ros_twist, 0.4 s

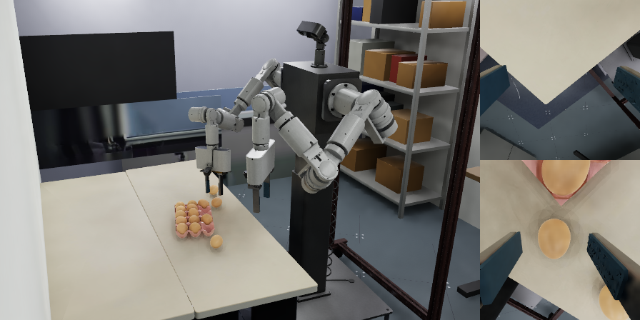R 427 -58 75, 2 13 -99, 58 -81 -10, 59. L 418 420 237, -4 -4 -100, -65 -76 6, 94. Camera 954 1672 870, -33 -88 -34, -94 35 0

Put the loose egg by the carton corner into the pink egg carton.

right_twist: {linear: {x: -0.014, y: 0.011, z: -0.047}, angular: {x: 0.01, y: 0.04, z: 0.00}}
right_gripper: {position: 0.059}
left_twist: {linear: {x: 0.000, y: 0.000, z: 0.000}, angular: {x: 0.00, y: 0.00, z: 0.00}}
left_gripper: {position: 0.094}
